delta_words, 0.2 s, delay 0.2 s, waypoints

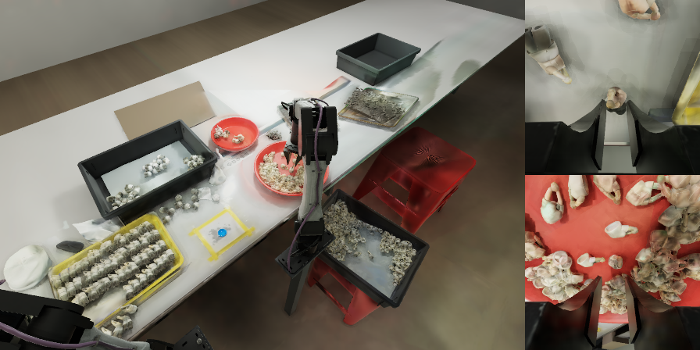R 118 786 748, -1 100 9, 93 4 -36, 27. L -569 817 101, -14 98 17, 76 0 65, 24. Camera 837, 0 76 65, 100 0 0

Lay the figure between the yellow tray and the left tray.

R left 1 down 6 near 1 tipaway 0 close 1 L right 1 up 2 tipright 1 open 15
